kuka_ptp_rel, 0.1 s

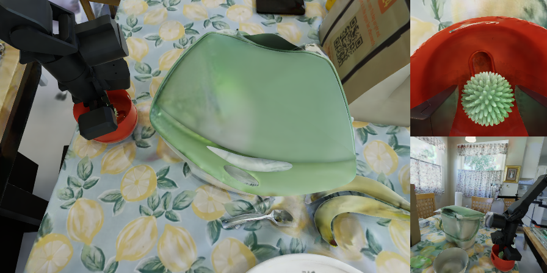R joints 11 115 58 -26 0 -4, 337 66 48, 12 3 -99, 26 -96 0, 47. Camera 519 -253 532, 4 45 -89, 100 -8 1

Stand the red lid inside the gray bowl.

PTP_REL {A1 0.04, A2 -0.02, A3 -0.03, A4 -0.01, A5 0.00, A6 0.35}
GRIP(48.8)
